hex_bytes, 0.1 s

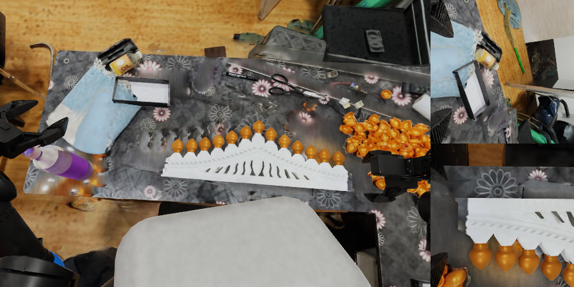R 461 832 97, -20 98 1, 8 0 100, 92. L -418 646 257, 39 56 73, 88 0 -47, 92. Camera 903, 0 97 25, 100 0 0

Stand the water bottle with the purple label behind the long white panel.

8008008008008008000007AC8156C580187E7D2000
